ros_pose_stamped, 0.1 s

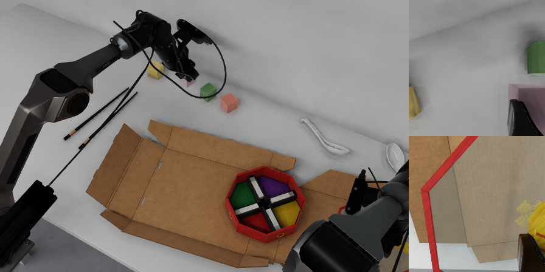R 326 -417 118, 4 -1 -100, 100 5 4, 24. L 562 153 96, 38 -15 -91, -35 -94 0, 27. Camera -201 -297 984, 54 28 -79, 46 -89 0
right_pose: {position: {x: 0.3257, y: -0.4169, z: 0.1180}, orientation: {x: 0.690, y: 0.723, z: 0.010, w: 0.017}}
right_gripper: {position: 0.0239}
left_pose: {position: {x: 0.5621, y: 0.1535, z: 0.0961}, orientation: {x: 0.962, y: -0.174, z: 0.207, w: 0.039}}
left_gripper: {position: 0.0273}

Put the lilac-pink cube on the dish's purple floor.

right_pose: {position: {x: 0.3257, y: -0.4167, z: 0.1181}, orientation: {x: 0.690, y: 0.724, z: 0.010, w: 0.017}}
right_gripper: {position: 0.0099}
left_pose: {position: {x: 0.5488, y: 0.1240, z: 0.0947}, orientation: {x: 0.959, y: -0.189, z: 0.205, w: 0.042}}
left_gripper: {position: 0.0246}
